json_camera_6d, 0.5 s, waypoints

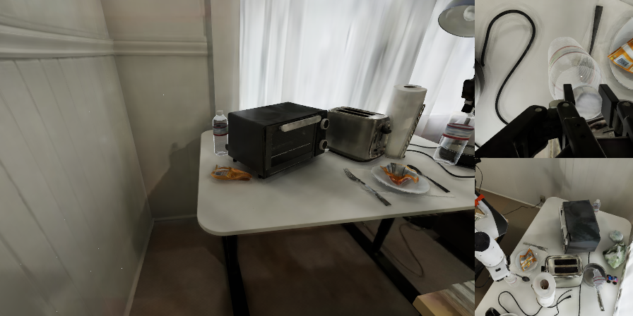R 738 -157 656, 0 90 44, -96 13 -26, 28. Camera 413, 0 -89 -46
{"arm": {"position": [0.738, -0.157, 0.656], "rotation": [0.291, 0.423, -0.858, -0.957, 0.126, -0.263], "gripper": 0.028}}

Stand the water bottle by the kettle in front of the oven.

{"arm": {"position": [0.542, -0.178, 0.589], "rotation": [0.309, 0.436, -0.846, -0.951, 0.138, -0.276], "gripper": 0.000}}
